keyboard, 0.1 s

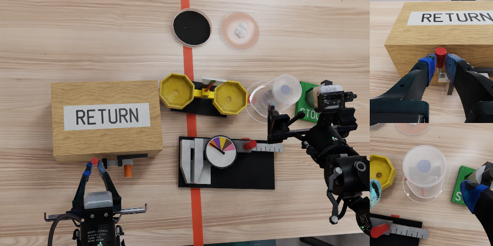R 369 753 207, -11 66 74, 99 0 14, 89. L -1 776 83, -9 22 97, 100 2 9, 11. Camera 873, 20 96 21, 98 -20 0

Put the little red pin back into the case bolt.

L> a1 x11
